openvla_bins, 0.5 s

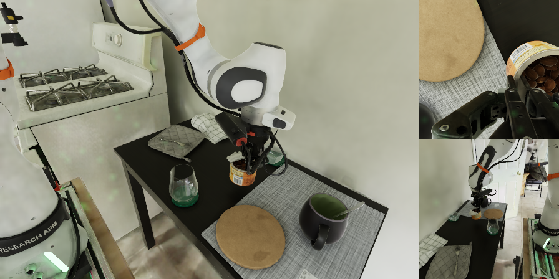R 120 91 621, -1 85 52, -28 -50 82, 9. Camera 518, 1 -85 -53

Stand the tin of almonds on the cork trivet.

131 151 87 128 128 128 0
